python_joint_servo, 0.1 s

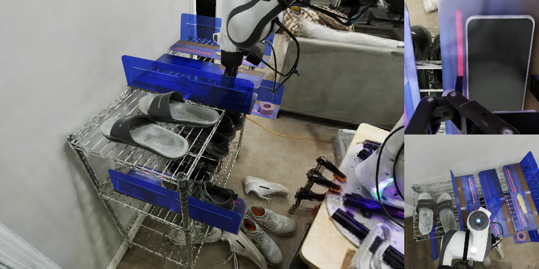R joints 7 13 -9 -125 7 137 -19, 552 -6 163, -2 3 -100, -24 97 3, 78. Camera 232 658 641, 40 -60 -69, -83 -55 0
arm.servo_j([0.131, 0.225, -0.153, -2.184, 0.128, 2.399, -0.331])
arm.gripper.move(0.078)

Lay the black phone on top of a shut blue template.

arm.servo_j([0.138, 0.208, -0.164, -2.179, 0.083, 2.382, -0.283])
arm.gripper.move(0.088)
